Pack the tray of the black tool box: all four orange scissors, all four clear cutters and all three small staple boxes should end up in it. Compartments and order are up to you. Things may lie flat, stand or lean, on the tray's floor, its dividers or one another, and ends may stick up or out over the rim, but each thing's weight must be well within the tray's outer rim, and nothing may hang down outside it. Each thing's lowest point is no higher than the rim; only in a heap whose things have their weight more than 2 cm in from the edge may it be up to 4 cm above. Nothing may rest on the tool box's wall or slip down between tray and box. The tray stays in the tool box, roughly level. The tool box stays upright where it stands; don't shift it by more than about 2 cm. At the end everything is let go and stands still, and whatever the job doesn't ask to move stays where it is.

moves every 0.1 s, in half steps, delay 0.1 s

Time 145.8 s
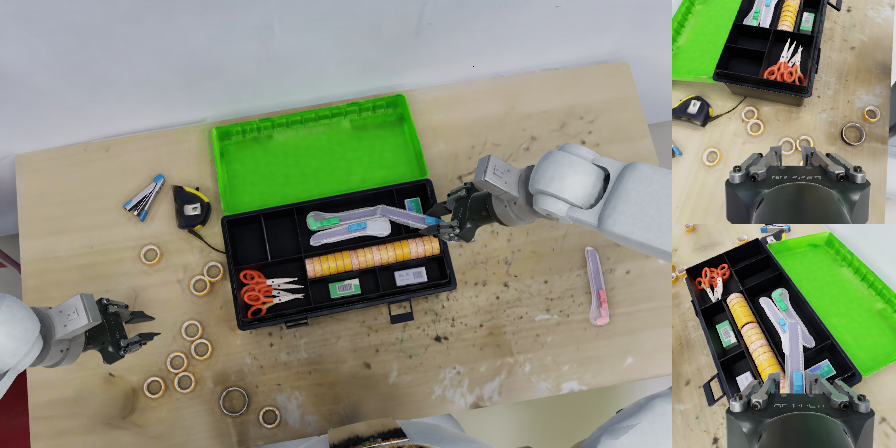C574 R533799334446584505525511596028e637689289 L432793291541589518539500408023e372686202

R426500506498464502490
R428502507498464502490
R456502507500478500490
R456506507500480500490e453514539
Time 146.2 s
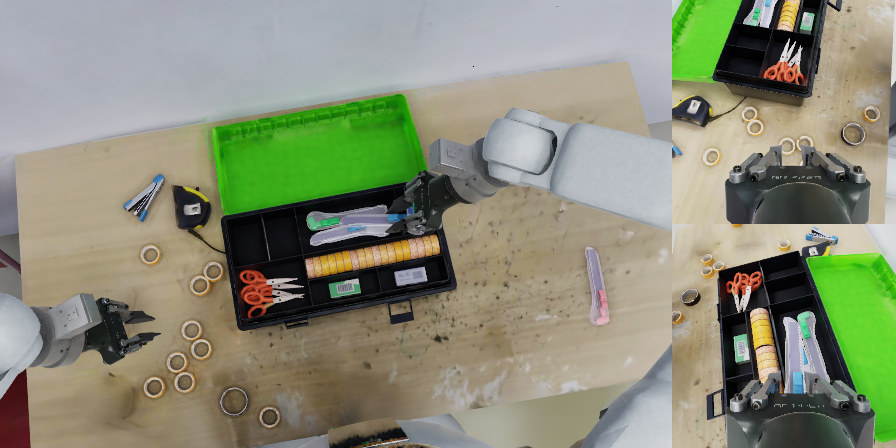C574 R519799334446584490500512599028e625689303 L432793291541589518539500408023e372686202

R441510503496472499490
R443506503498478500490
R469526505500488500490
R484542501498492500490
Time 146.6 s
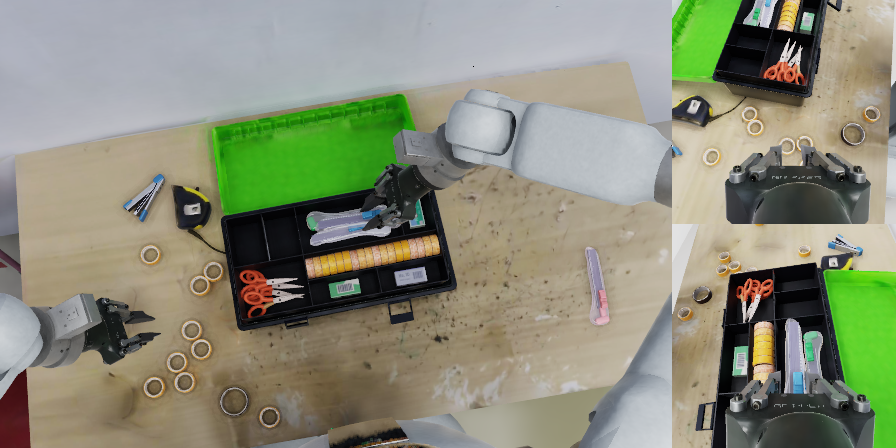C574 R510800335449584481485513598028e615692311 L432793291541589518539500408023e372686202

R488546496498494500490
R490536496e483528507
R494524497498498500490
R494518497
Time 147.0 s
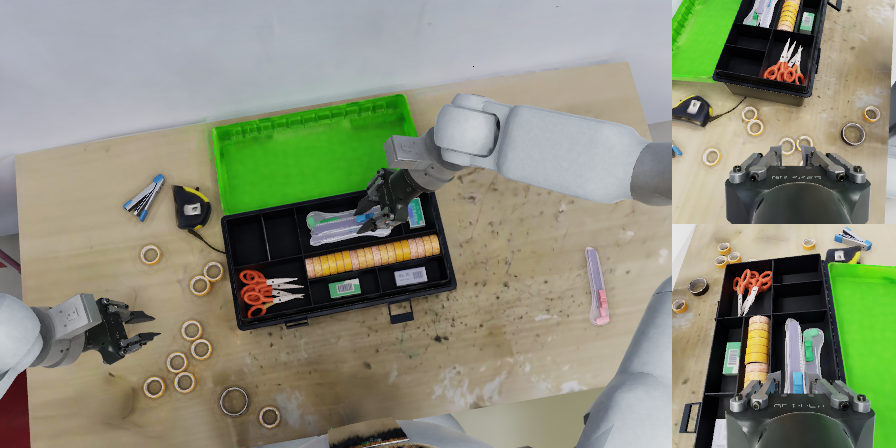C574 R508808335450584479482514597028e611696313 L432793291541589518539500408023e372686202

R494516499
R496518497
R498516498
R498514498
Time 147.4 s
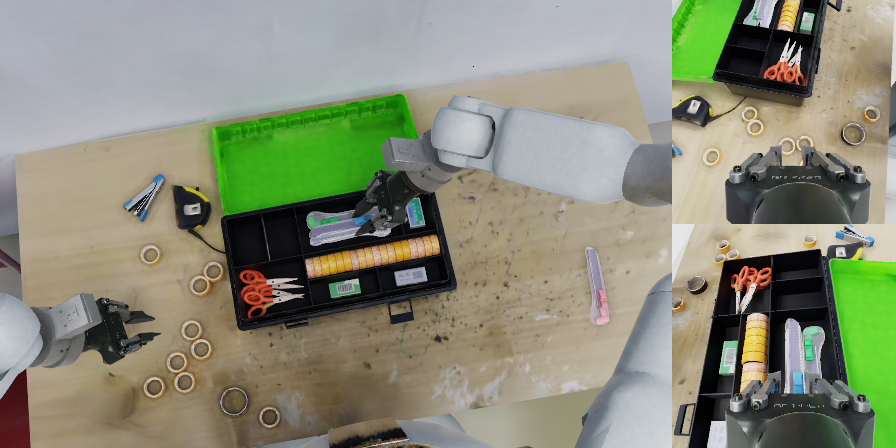C574 R507811336449584478482514597028e609698314 L432793291541589518539500408023e372686202

R499514496
R499516496
R501514496
R499508496
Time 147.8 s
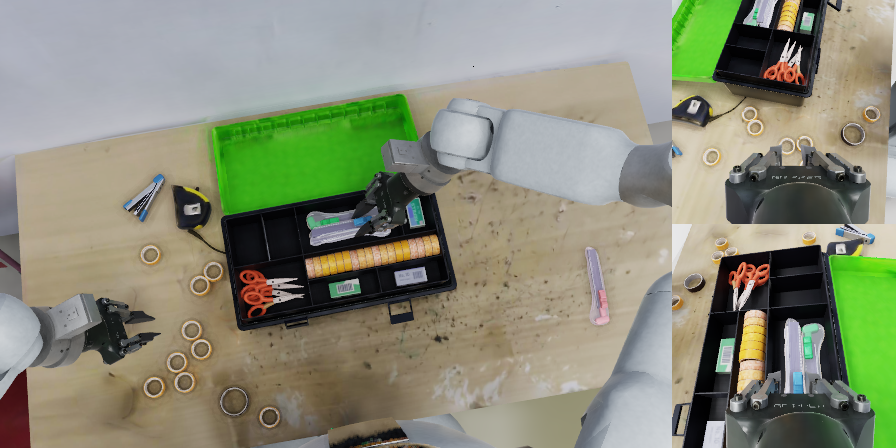C574 R507813336449584478482514597028e609699314 L432793291541589518539500408023e372686202

R499504496
R499504496
R499504496
R499504496
R499504496
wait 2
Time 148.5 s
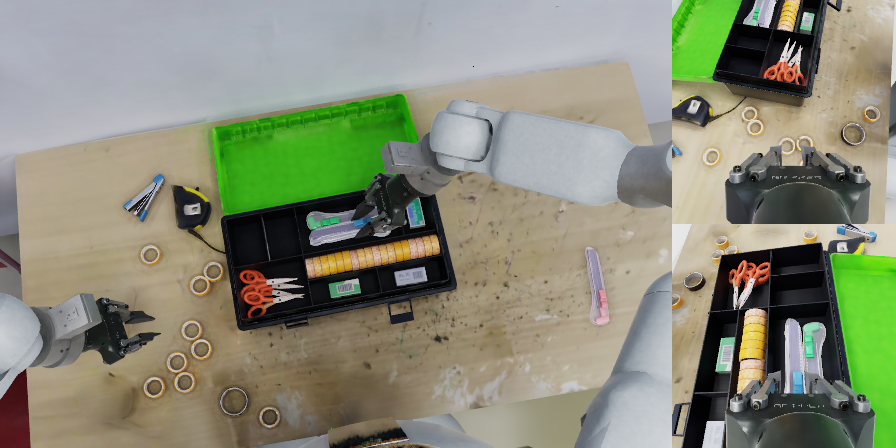C574 R507814335449583478481514597028e608699314 L432793291541589518539500408023e372686202

hold
hold
R500500500500500500514
R500500500500500500507
R500500500500500500505
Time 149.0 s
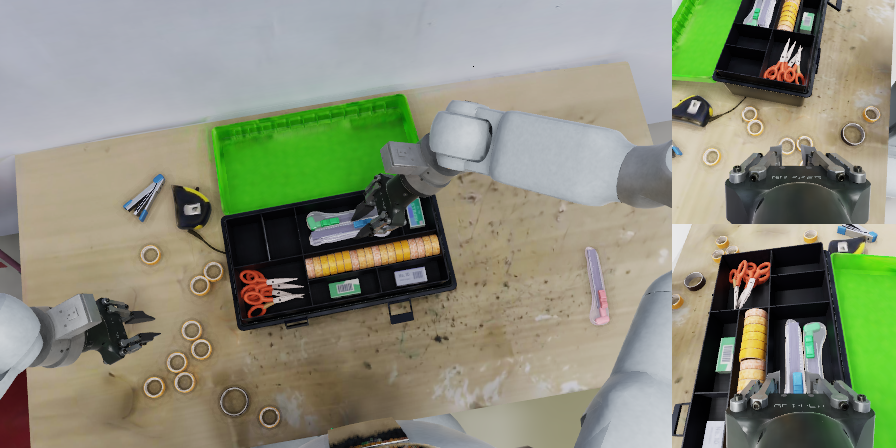C574 R507814335450583478481514597033e608699314 L432793291541589518539500408023e372686202

hold
hold
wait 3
R500474500
R500450500
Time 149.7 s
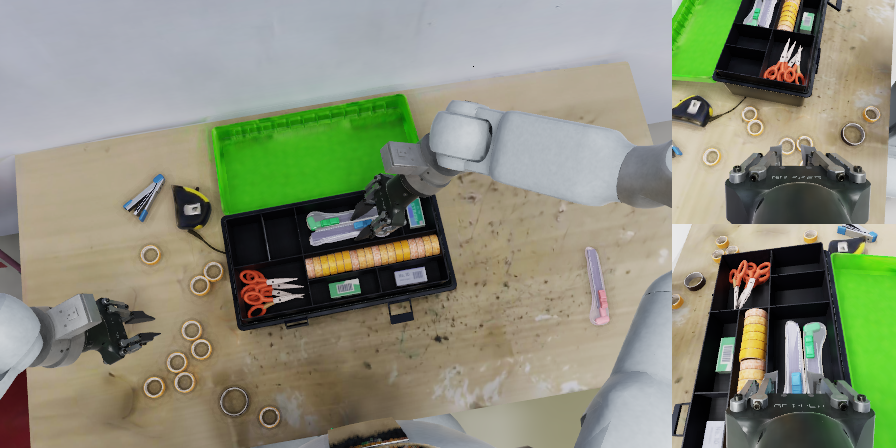C574 R507814335450583478481514597036e608699314 L432793291541589518539500408023e372686202

R518428499502510500500
R537420494504520501500
R557450485502524500500
R562478478502526502500e582498430
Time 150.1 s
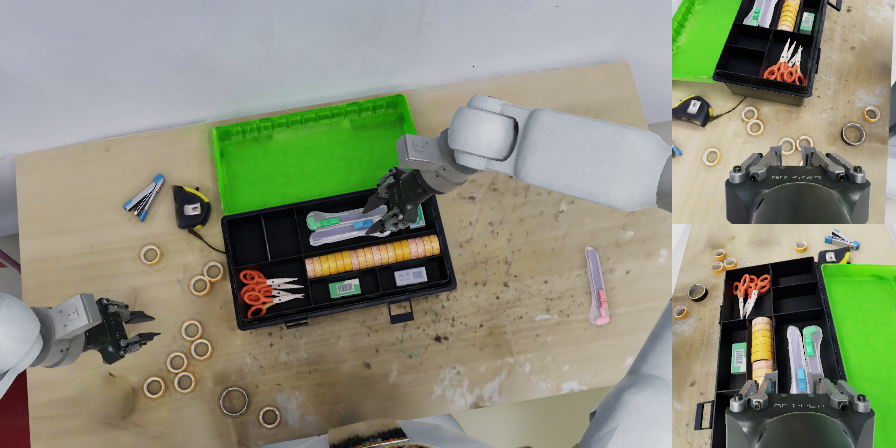C574 R513801335448584484491513599036e619693308 L432793291541589518539500408023e372686202

R565494476500526500500e574506429
R565496476500526500500
R564496478502528502500
R558498479502524500500
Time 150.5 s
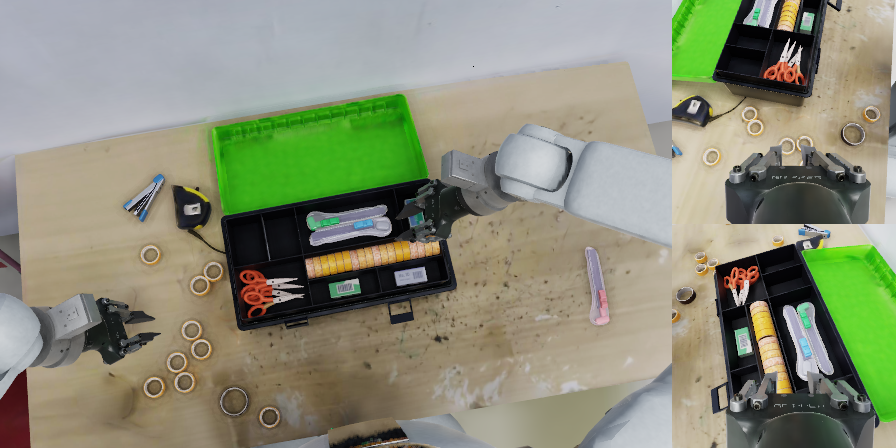C574 R526800331446584496510511599036e633692294 L432793291541589518539500408023e372686202

R558498477500524500500
R562496478500528500500
R556500481500524500500
R552500478500524500500
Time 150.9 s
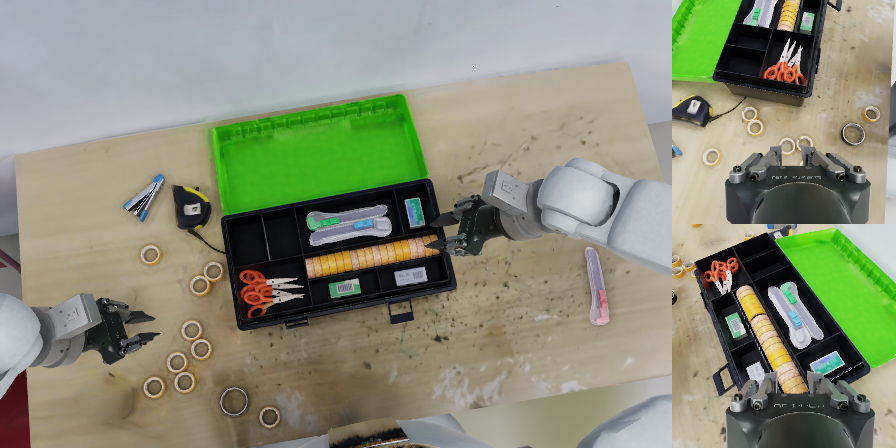C574 R539799328447584508529509595036e643690279 L432793291541589518539500408023e372686202

R562498478500530500500
R552500478500522500500
R550500480500522500500
R560500481502530498500
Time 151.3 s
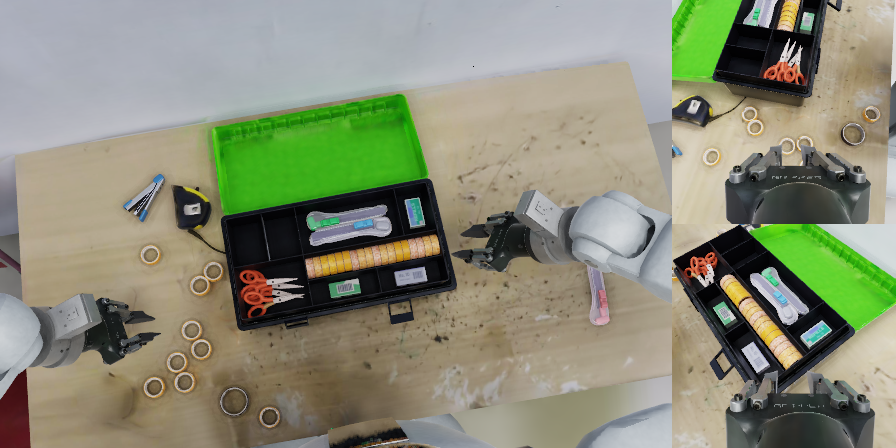C574 R550799325449584518545508589036e649688266 L432793291541589518539500408023e372686202

R550502482500524498500
R546506479500522500500
R559508483502530500500
R552512478498524498500
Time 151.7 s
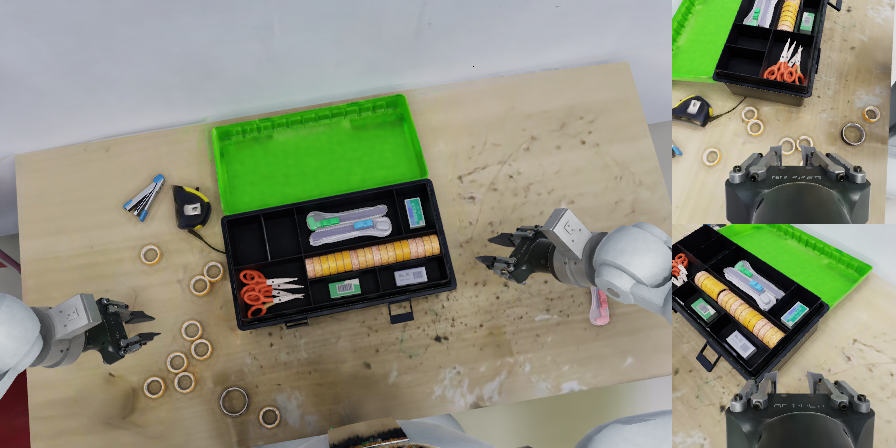C574 R561800323455584529562506578036e652684255 L432793291541589518539500408023e372686202

R548512479500522498500
R557512483502528500500
R550514480498524500500
R550514482498524498500
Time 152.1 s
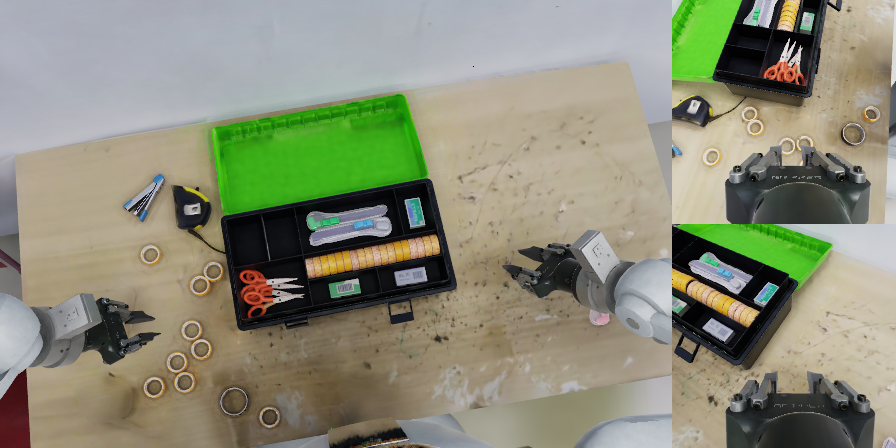C574 R572803320462584538575505566036e653681246 L432793291541589518539500408023e372686202

R558514481500528498500
R550514480500522498500e499478484
R550514480500524500500e500478490
R560516479500528498500
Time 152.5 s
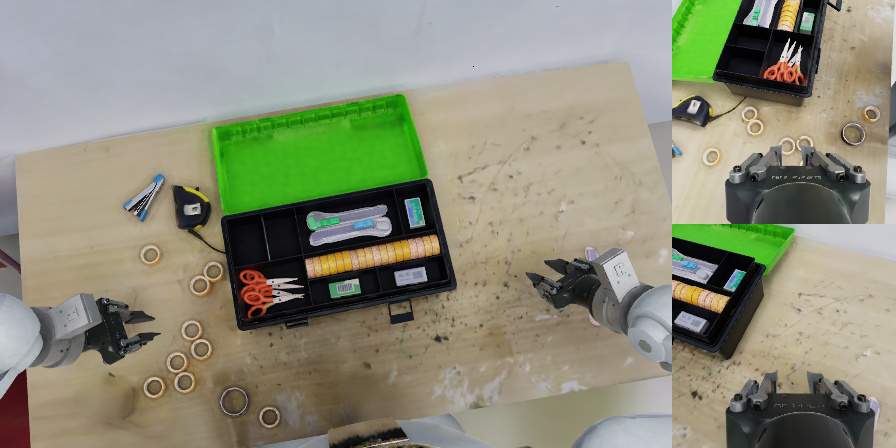C574 R583806317470584545586504551036e653678241 L432793291541589518539500408023e372686202

R558516481498524498500
R556516481498522498500
R566516482500526498500
R562518480498524498500
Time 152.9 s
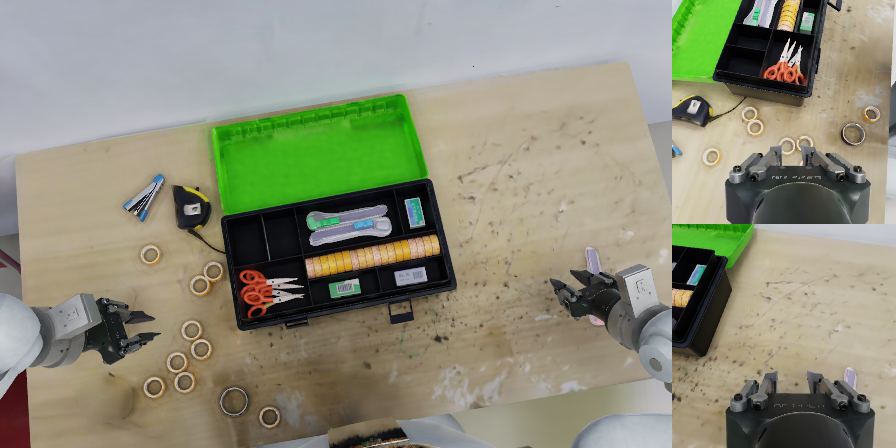C574 R594808314479584550594503535036e653675239 L432793291541589518539500408023e372686202

R564520482499524496500
R564520482500526498500
R562520480500522498500
R545514485498514498500e499490508
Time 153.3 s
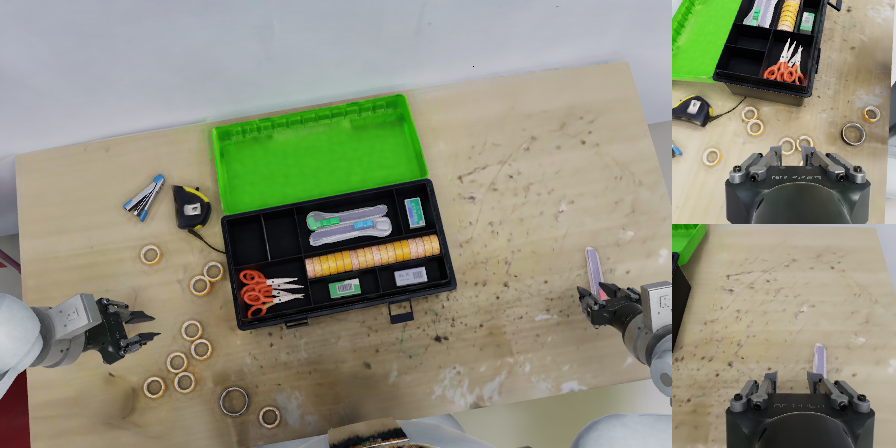C574 R605812312488584552598502519036e653674237 L432793291541589518539500408023e372686202

R530518491498510498500e499498518
R521522495
R519524493500504500500
R519520493
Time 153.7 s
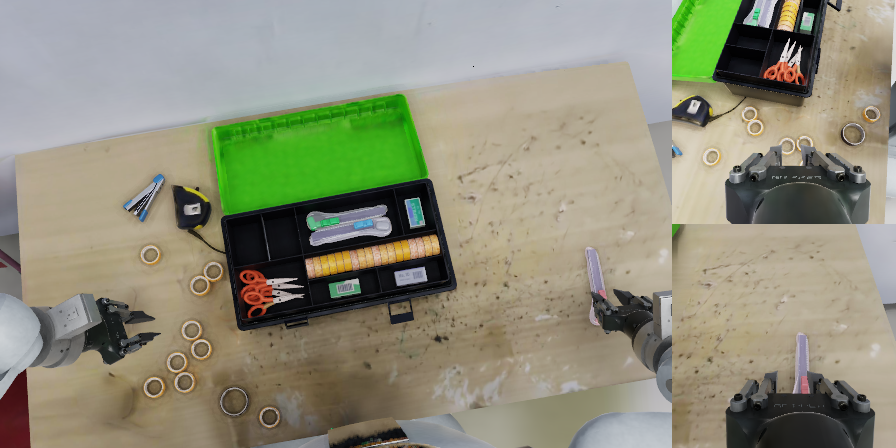C574 R613816310494584553599500511036e653674240 L432793291541589518539500408023e372686202

R513516494498504500500
R509514495
R507512497
R509510495
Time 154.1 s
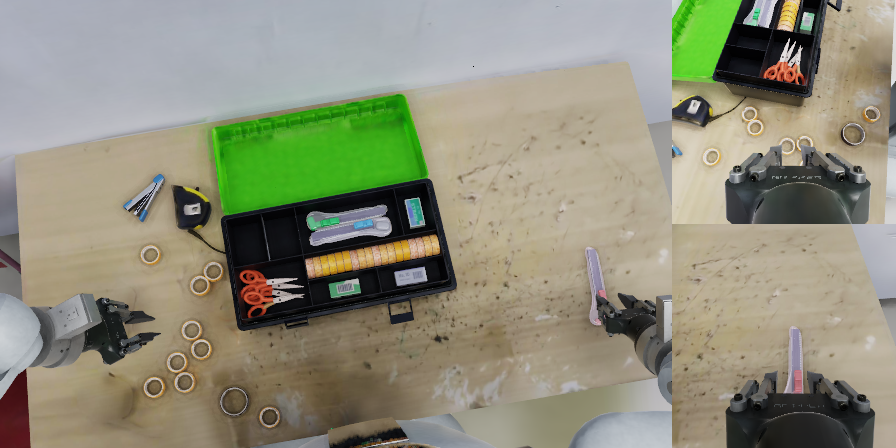C574 R615819309495585553600500509036e653675242 L432793291541589518539500408023e372686202

R509508497500502500500
R507510497
R505508497
R505504497
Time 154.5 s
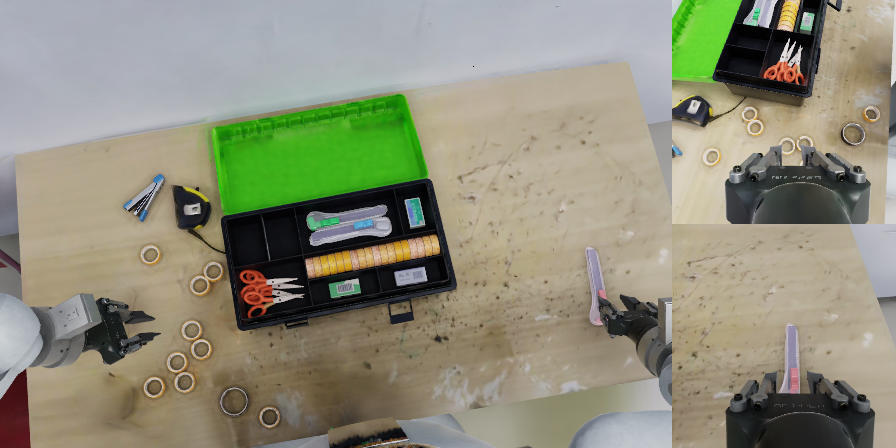C574 R617821308495585553600500509036e653676243 L432793291541589518539500408023e372686202

hold
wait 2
R496520514500502500508
R494534525500502500508
R492528523500498500505
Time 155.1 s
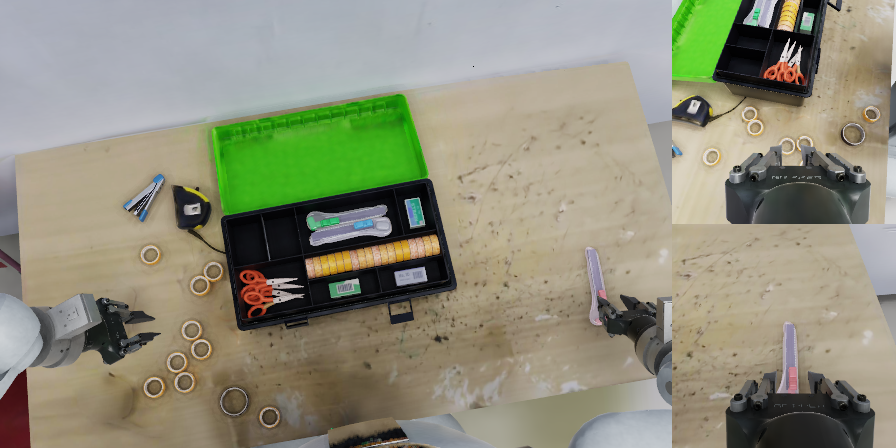C574 R617824310496585553600500507040e653678246 L432793291541589518539500408023e372686202

R499524518
R500524514
R498524512
R501520506
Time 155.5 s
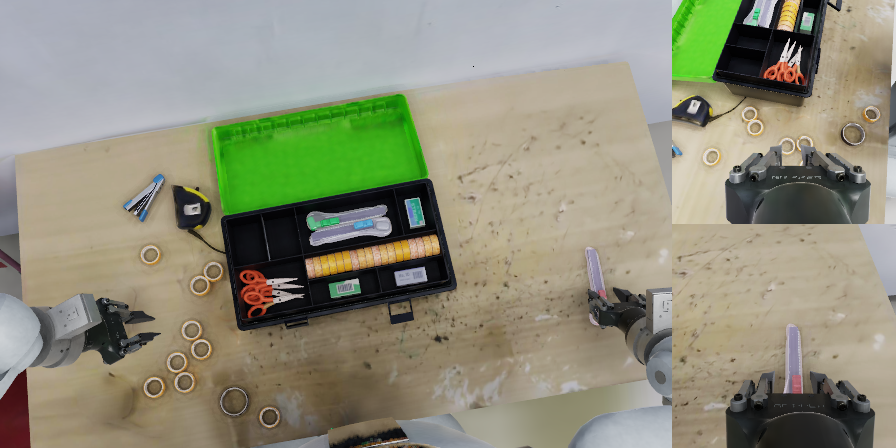C574 R616829313496585553600500508043e652683252 L432793291541589518539500408023e372686202

R501516504
R500512502
R498512502
R500512502
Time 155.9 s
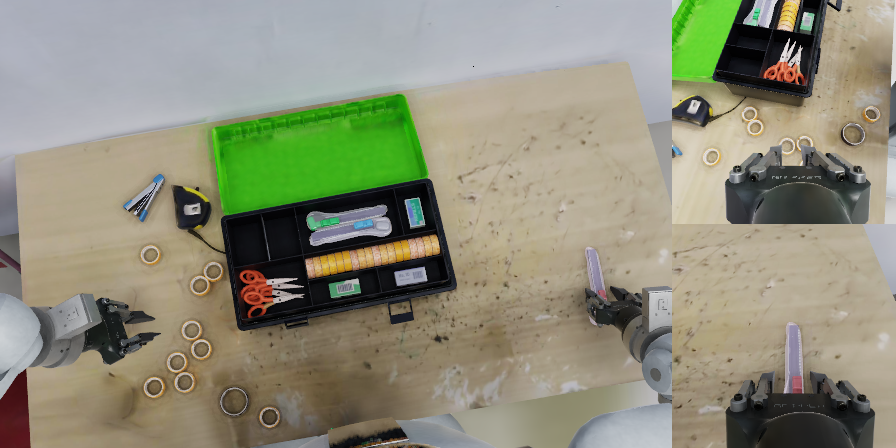C574 R616831314496585553600500508043e652685255 L432793291541589518539500408023e372686202

R502512502
R502512502
R500508502
hold
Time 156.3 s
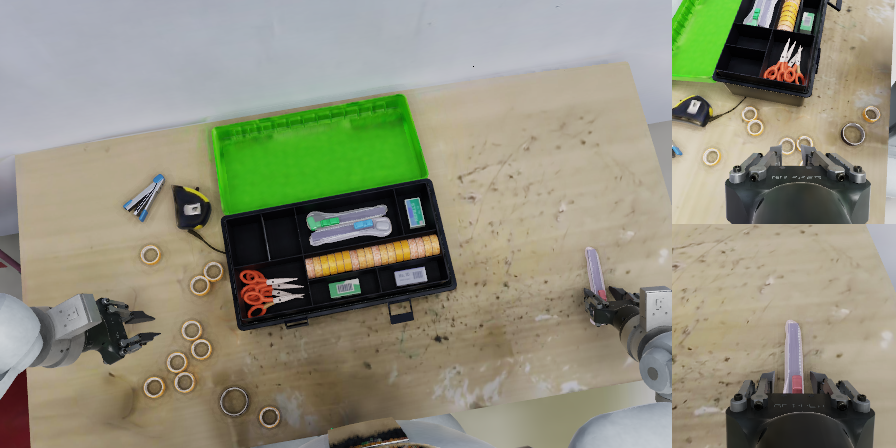C574 R616834315496585553600500508043e651687257 L432793291541589518539500408023e372686202

hold
hold
hold
R498500500500500500468
R498500500500500500468
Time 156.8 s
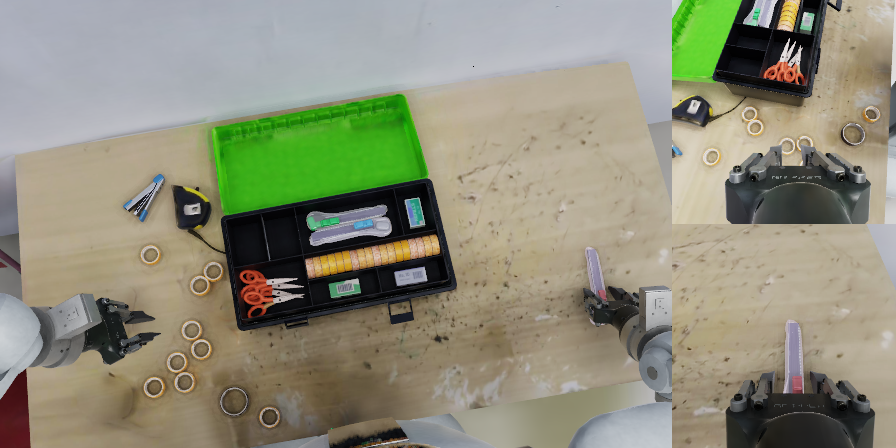C574 R616834315496585553600500508043e651687258 L432793291541589518539500408023e372686202

R500500500500500500478
R500500500500500500484
R500500500500500500484
R500500500500500500484
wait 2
R500488500
R500478500
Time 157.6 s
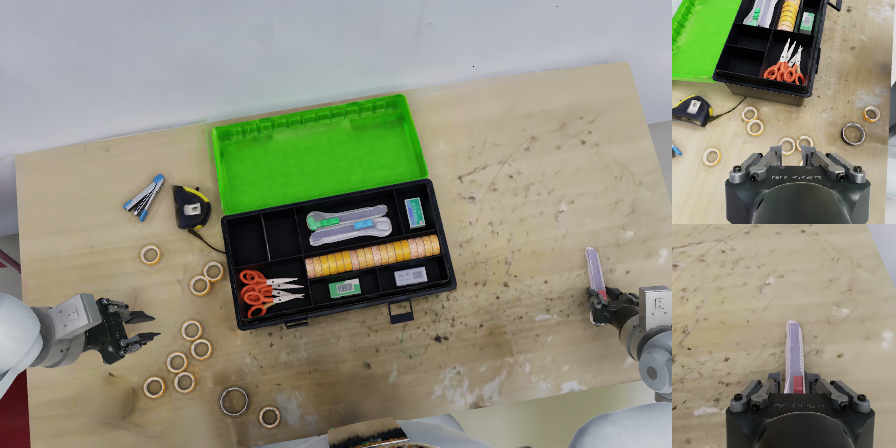C574 R616834314496585553600500508028e651686257 L432793291541589518539500408023e372686202

R500454502
R497436506
R499424508
R497418508
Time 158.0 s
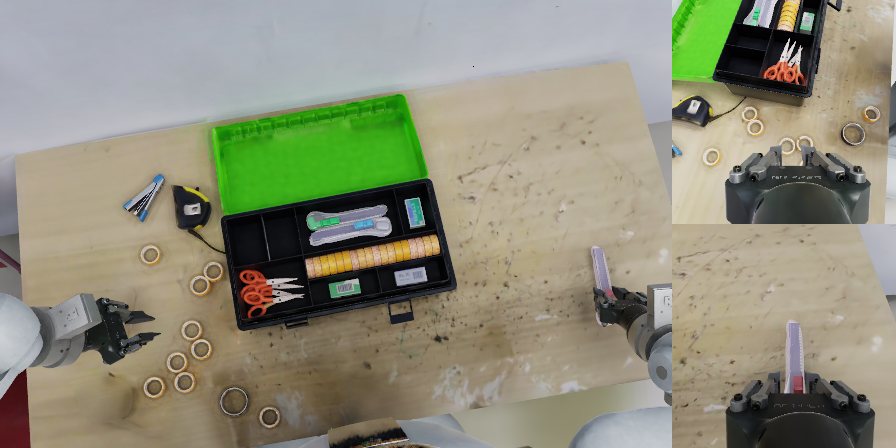C574 R616825314496585552600500508028e653681249 L432793291541589518539500408023e372686202

R497448508
R497480508
R497496504
R499496504
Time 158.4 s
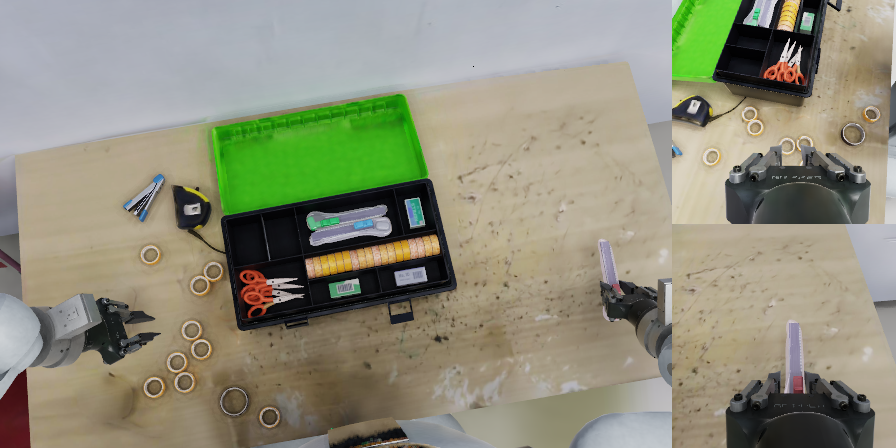C574 R616817314496585553600500508028e653676241 L432793291541589518539500408023e372686202

R499496504
R499496504
R499496504
R499496504
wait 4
R479490507500492500490
R456482511500482500490
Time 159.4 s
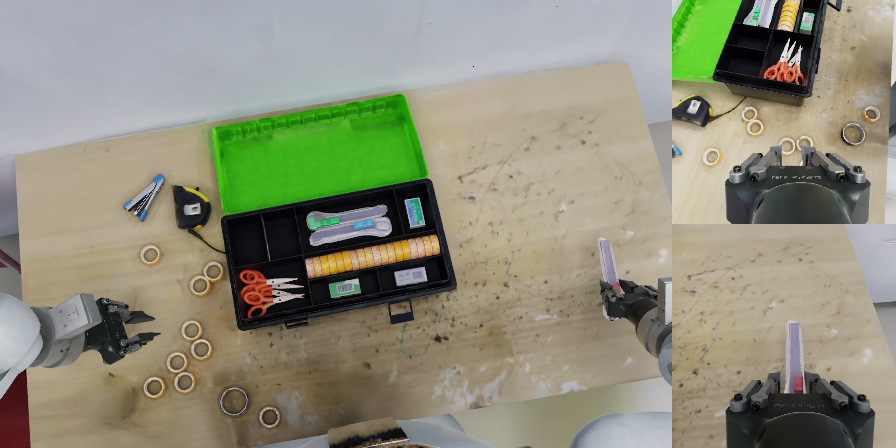C574 R615817315495585553600500509028e653676241 L432793291541589518539500408023e372686202

R438476519502476502490
R434476518500476502490
R447480516500480500490
R443478517502478500490
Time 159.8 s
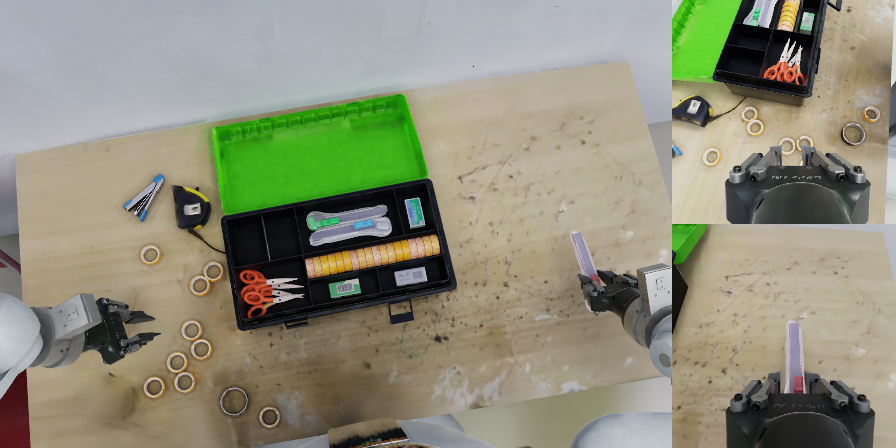C574 R605813317488585551597500524028e653676241 L432793291541589518539500408023e372686202

R434476518500474502490
R441478517502476502490
R442478519502476500490
R435480514500470500490
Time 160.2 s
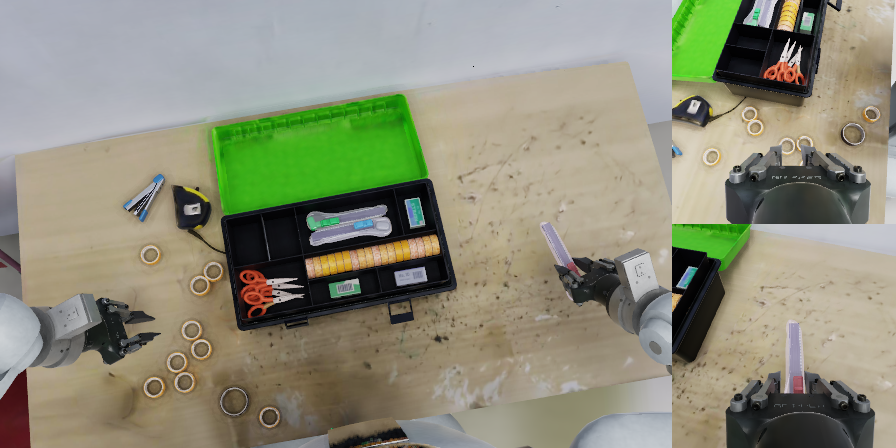C574 R593808320478585548591499542028e653677242 L432793291541589518539500408023e372686202

R445480517502476502490
R449480516500478502490
R439478517500470500490
R449480518502478502490
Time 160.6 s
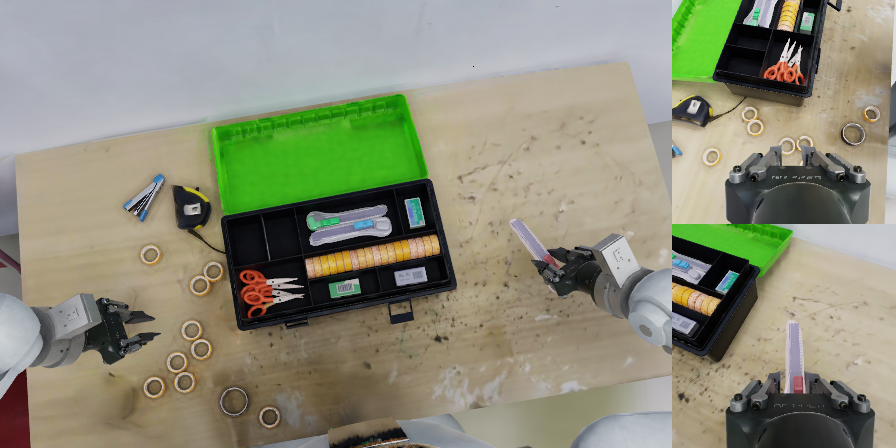C574 R584805322471585543583500556028e653679244 L432793291541589518539500408023e372686202

R449484516502478502490
R439484515500470500490
R453484517500478500490
R452490519502478500490
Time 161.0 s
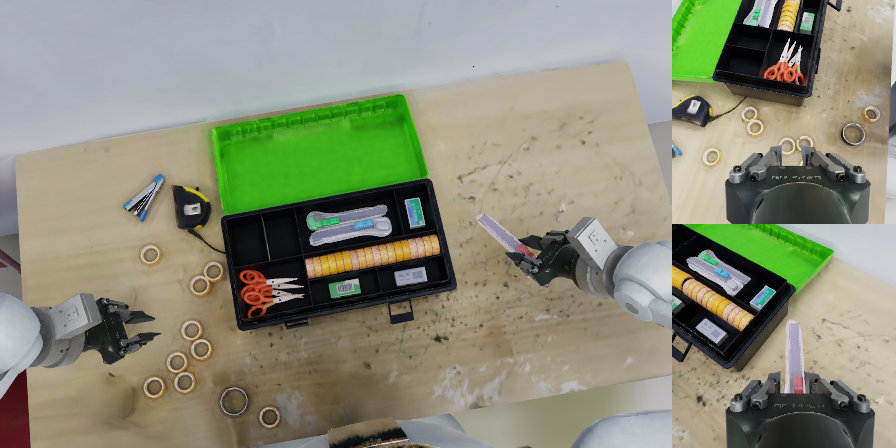C574 R571801326461585536569500573028e653682250 L432793291541589518539500408023e372686202

R441494517500470500490
R453494515500478502490
R454496519502478500490
R441502517500470500490
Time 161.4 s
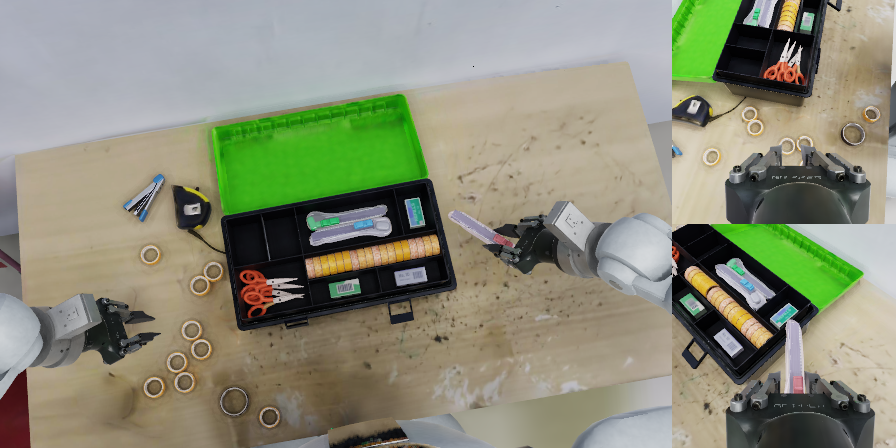C574 R561799328456585529555500584028e651686257 L432793291541589518539500408023e372686202

R449498516500478502490
R454500519502480500490e486534536
R441502517500470500490e480542549
R450502510500478502490
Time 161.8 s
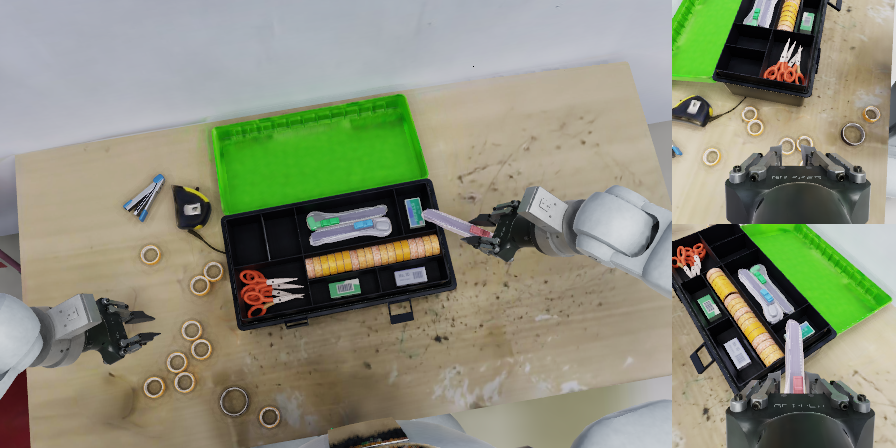C574 R550799331451585520538500593028e648691267 L432793291541589518539500408023e372686202

R453502517500480500490
R439502517500472500490
R447498518502478502490
R450500518500480500490
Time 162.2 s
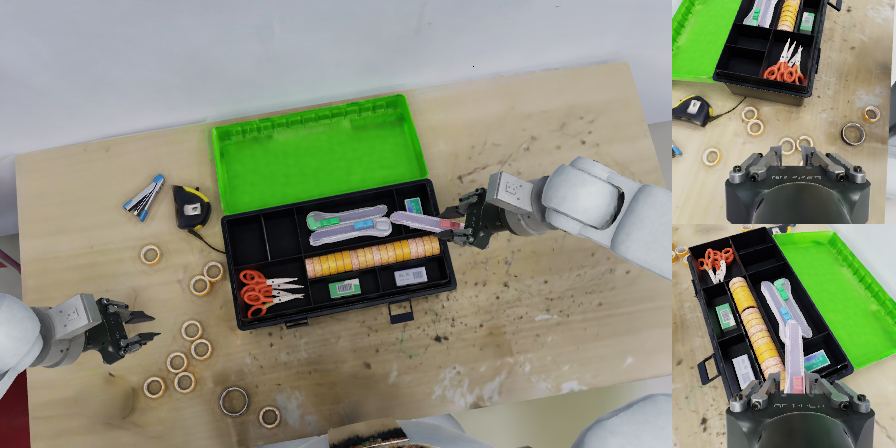C574 R540799333448585511522500598028e644697276 L432793291541589518539500408023e372686202

R438502519500472500490
R443500515500476502490
R449502516500480500490
R439504517500474500490
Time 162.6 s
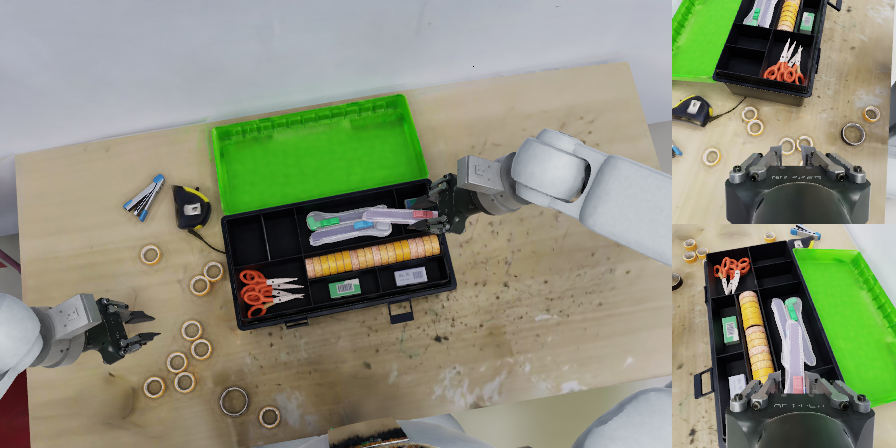C574 R529799336446584503505500600028e637700287 L432793291541589518539500408023e372686202

R439500515500476500490
R444502519500478500490
R436504518500476500490
R434504518500476500490
